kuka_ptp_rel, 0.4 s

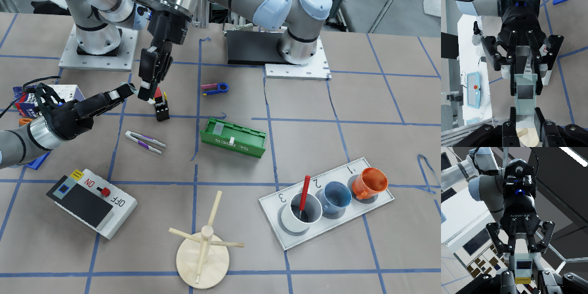R joints 75 -49 86 3 -40 95, 473 -150 304, -25 87 42, 69 -14 71, 26. L joints -127 -99 -109 -15 97 73, 481 -108 305, 64 -32 -70, -69 15 -71, 25. Camera 881 -1 772, -51 8 -86, 2 100 8

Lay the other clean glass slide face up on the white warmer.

R: PTP_REL {A1 0.01, A2 0.02, A3 -0.01, A4 -0.05, A5 -0.03, A6 0.02}
R: GRIP(0.4)
L: GRIP(43.9)
